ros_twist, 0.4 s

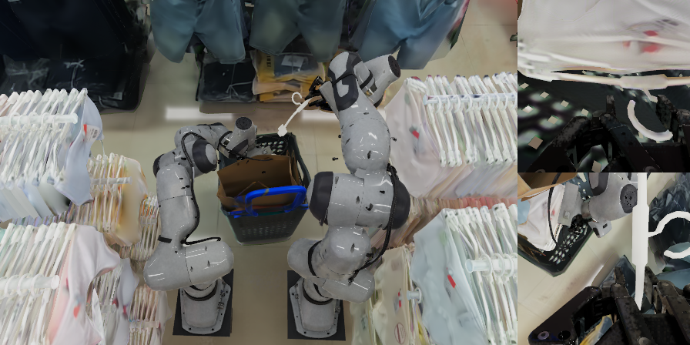R 596 -164 960, 25 60 -76, 48 60 64, 24. L 665 73 427, 9 -3 -100, -55 83 -8, 47. Camera -260 -13 1983, 48 2 -88, 3 -100 -1

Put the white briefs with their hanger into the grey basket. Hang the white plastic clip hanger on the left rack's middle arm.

right_twist: {linear: {x: -0.007, y: 0.008, z: 0.006}, angular: {x: 0.01, y: 0.00, z: 0.00}}
right_gripper: {position: 0.000}
left_twist: {linear: {x: 0.004, y: -0.006, z: -0.068}, angular: {x: -0.02, y: -0.16, z: -0.07}}
left_gripper: {position: 0.017}
